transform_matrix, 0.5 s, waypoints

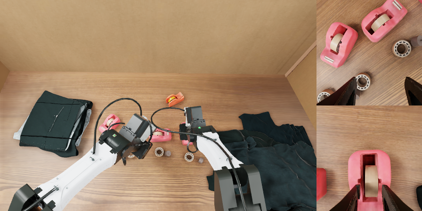R 410 -197 59, 44 2 -90, 4 -100 0, 29. L 325 6 127, 32 -23 -92, -60 -80 -1, 57. Camera 68 -48 889, 49 -1 -87, 0 -100 2
right matrix: 0.896 0.039 0.442 0.410 0.035 -0.999 0.016 -0.197 0.442 0.001 -0.897 0.059; gripper: 0.029
left matrix: 0.734 -0.600 0.320 0.325 -0.554 -0.800 -0.231 0.006 0.394 -0.008 -0.919 0.127; gripper: 0.057

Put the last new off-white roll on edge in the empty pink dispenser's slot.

right matrix: 0.900 -0.061 0.431 0.399 -0.078 -0.997 0.022 -0.186 0.428 -0.053 -0.902 0.125; gripper: 0.003
left matrix: 0.733 -0.600 0.321 0.326 -0.553 -0.800 -0.232 0.006 0.396 -0.007 -0.918 0.127; gripper: 0.058
